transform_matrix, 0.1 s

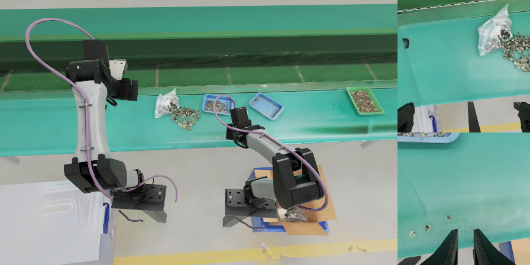R 285 -166 69, 54 -2 -84, -4 -100 -1, 13. L 279 275 307, 48 1 -88, 0 -100 -2, 90. Camera -188 -9 894, 48 1 -87, 5 -100 2
right matrix: 0.840 -0.040 0.540 0.285 -0.038 -0.999 -0.016 -0.166 0.541 -0.007 -0.841 0.069; gripper: 0.013
left matrix: 0.877 0.000 0.481 0.279 -0.008 -1.000 0.014 0.275 0.481 -0.016 -0.877 0.307; gripper: 0.090

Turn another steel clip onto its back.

right matrix: 0.864 -0.015 0.503 0.283 -0.016 -1.000 -0.001 -0.167 0.503 -0.007 -0.864 0.068; gripper: 0.014
left matrix: 0.876 0.000 0.482 0.279 -0.008 -1.000 0.014 0.275 0.482 -0.016 -0.876 0.307
